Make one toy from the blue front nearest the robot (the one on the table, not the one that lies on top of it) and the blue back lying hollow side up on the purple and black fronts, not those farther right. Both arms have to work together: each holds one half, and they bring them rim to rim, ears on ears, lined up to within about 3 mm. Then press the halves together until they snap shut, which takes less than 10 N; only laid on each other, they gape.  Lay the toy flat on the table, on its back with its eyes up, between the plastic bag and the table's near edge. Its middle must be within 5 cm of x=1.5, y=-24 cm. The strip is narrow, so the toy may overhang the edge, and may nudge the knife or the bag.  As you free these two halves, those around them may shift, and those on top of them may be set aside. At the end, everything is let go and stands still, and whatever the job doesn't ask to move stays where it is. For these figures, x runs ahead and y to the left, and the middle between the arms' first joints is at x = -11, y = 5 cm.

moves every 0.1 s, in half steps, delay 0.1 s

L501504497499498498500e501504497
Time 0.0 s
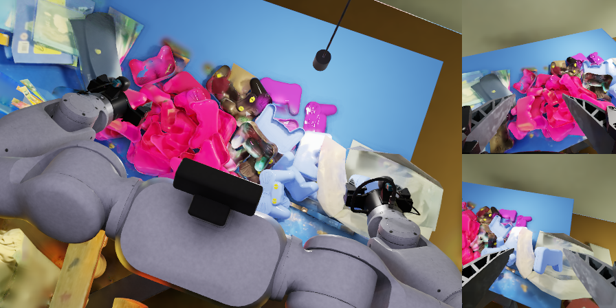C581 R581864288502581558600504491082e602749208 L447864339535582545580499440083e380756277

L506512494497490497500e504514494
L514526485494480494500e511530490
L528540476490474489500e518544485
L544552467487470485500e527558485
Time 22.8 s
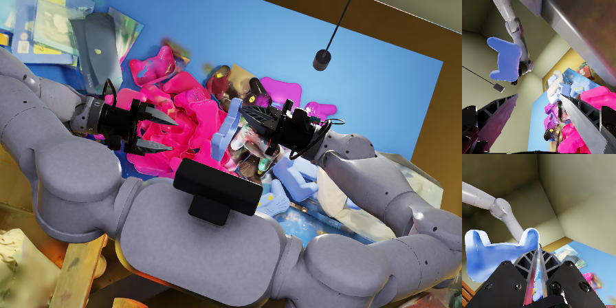C581 R505828322410489542533545583001e589779249 L475846312597507477481581444073e403763317

L594388496523522461500e510488518
L554430497515512476500e506492511
L523470499505506490500e504498505
L506492500
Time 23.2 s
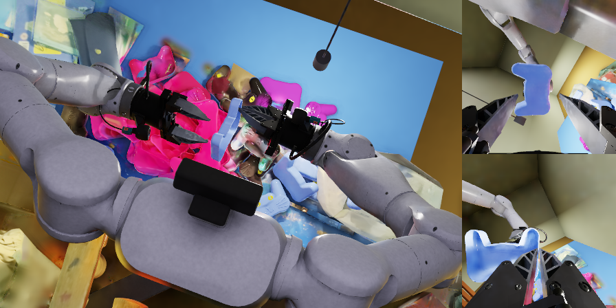C581 R505828322410489542533545583001e589779249 L491827311592489464494590457073e405761320

hold
hold
hold
L514500497
L523498492
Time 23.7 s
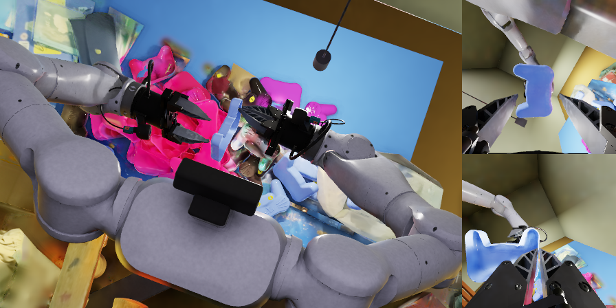C581 R505828322410489542533545583001e589779249 L492827311592489463494590457073e405761320

L530496488
L530496488
L526496489
L520496491
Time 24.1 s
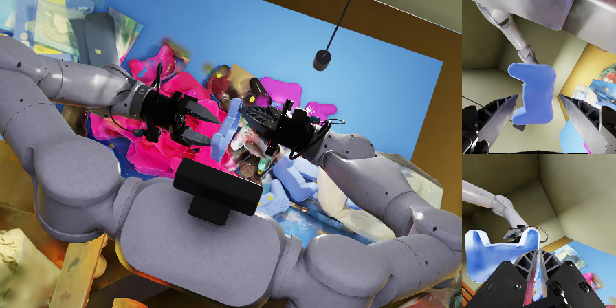C581 R505828322410489542533545583001e589779249 L497826309592489463494590457073e407762321

L518496492
L513496496502500499460
L506498498501500497460
L503500501499500498460
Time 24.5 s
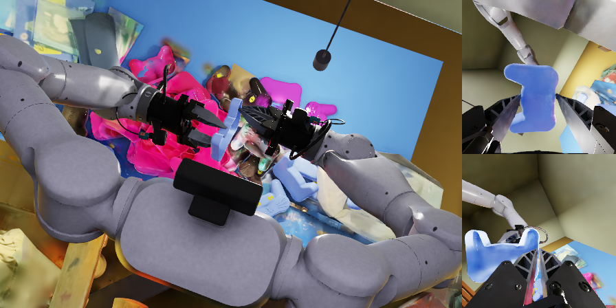C581 R505828322410489542533545583002e589779249 L500826308592489463494590457059e407762321

L503498501500500500460
L503498501500500500460
L503498501500500500460
R500498500500500500527
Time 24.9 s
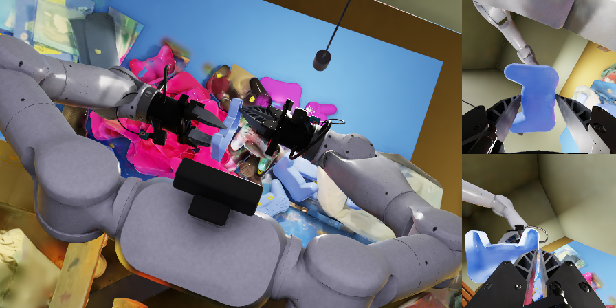C581 R505828322410489542533545583001e589779249 L500826308592489462494590457057e407762321

R500498500500500500527
R500500500500500500520
hold
hold
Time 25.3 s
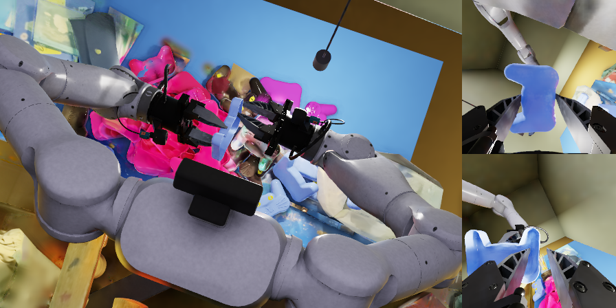C581 R505828322410489542533546583027e589779249 L500826308592488463494590457057e408762321

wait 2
R513498496
R525498492
R530496490
R528494491
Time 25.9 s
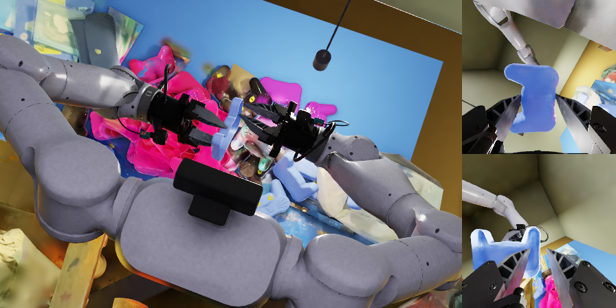C581 R508828321410489542533546583027e591778248 L500826308592488462494590457057e408762321

R525494494
R516486497491510499500
R507480502482516496500
R503484495486510496500
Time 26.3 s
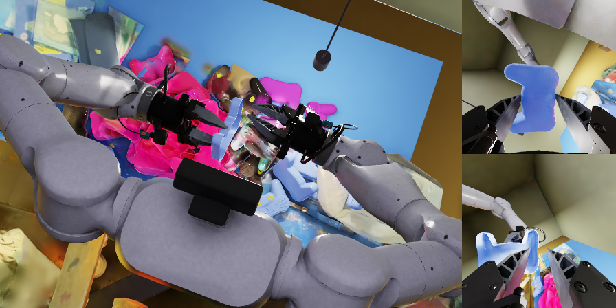C581 R511827320412493547537549579027e593775245 L500826308592488462494590457057e408762321

R503484497488508496500
R502484499484512495500
R501480497484510497500
R501482497487510498500
